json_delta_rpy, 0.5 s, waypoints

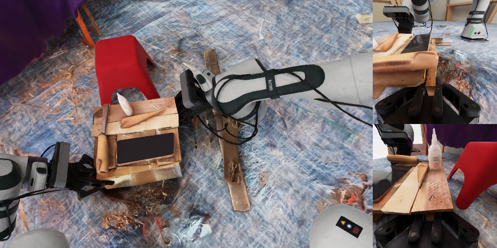R 512 90 62, -1 84 -55, 100 2 0, 24. L 324 275 61, 2 -82 -57, -100 -3 0, 23. Camera 13 9 856, 51 2 -86, -9 -99 -8

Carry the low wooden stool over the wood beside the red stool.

{"right": {"position": {"x": -0.9, "y": -0.9, "z": -7.0}, "rotation": {"roll": 0.2, "pitch": 0.0, "yaw": 0.2}, "grip": 0.61}, "left": {"position": {"x": -0.6, "y": 2.3, "z": -4.9}, "rotation": {"roll": 0.4, "pitch": 0.0, "yaw": 0.0}, "grip": 0.61}}
